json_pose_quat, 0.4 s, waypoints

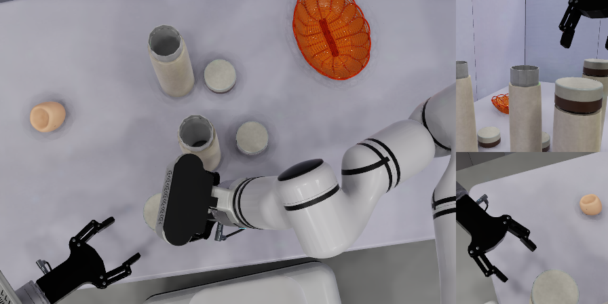R 234 43 277, 15 40 -90, 93 -36 -1, 63. L 208 163 169, 41 -88 -26, -90 -43 2, 63. Camera 150 3 1214, 15 -3 -99, -20 -98 0
{"right": {"position": [0.234, 0.043, 0.277], "rotation": [0.128, -0.804, -0.552, -0.180], "gripper": 0.063}, "left": {"position": [0.208, 0.163, 0.169], "rotation": [0.332, 0.673, -0.421, 0.510], "gripper": 0.063}}

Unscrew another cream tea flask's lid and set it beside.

{"right": {"position": [0.224, 0.057, 0.281], "rotation": [0.125, -0.798, -0.562, -0.178], "gripper": 0.064}, "left": {"position": [0.199, 0.158, 0.169], "rotation": [0.333, 0.674, -0.420, 0.508], "gripper": 0.064}}
